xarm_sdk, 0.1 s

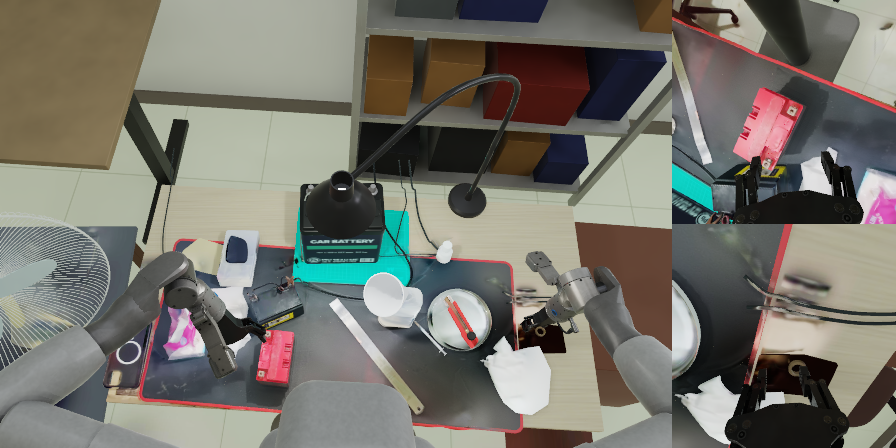R 390 -437 33, 0 0 -100, 31 -95 0, 39. L 268 227 133, -22 -38 -90, -46 85 -24, 70. Camera 29 24 1251, 44 3 -90, 7 -100 1
right.set_servo_cartesian([390.1, -437.1, 32.8, 179.8, 0.1, 17.8])
right.set_gripper_position(455)
left.set_servo_cartesian([268.2, 226.8, 132.8, -165.0, -21.4, -157.2])
left.set_gripper_position(817)

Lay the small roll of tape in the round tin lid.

right.set_servo_cartesian([389.1, -447.0, 31.7, 179.9, 0.1, 16.8])
right.set_gripper_position(463)
left.set_servo_cartesian([268.2, 226.8, 132.8, -164.9, -21.4, -157.2])
left.set_gripper_position(832)
